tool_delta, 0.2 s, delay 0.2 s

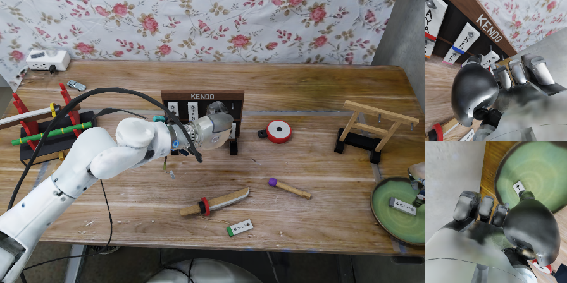R 539 783 375, 8 100 -3, -36 0 -93, 38, tips 29 -135 247, 29 -183 246, 29 -143 144, 51 -138 138, 63 -148 117. L 1 677 550, 1 37 93, 100 -1 0, 23, tips -41 154 228, -42 188 229, -14 157 133, 6 160 130, 24 168 117. Camera 877, 0 82 57, 100 0 0

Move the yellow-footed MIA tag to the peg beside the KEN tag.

R500500500500500500502t500499500i500501500 L502498511500500499484t500500500
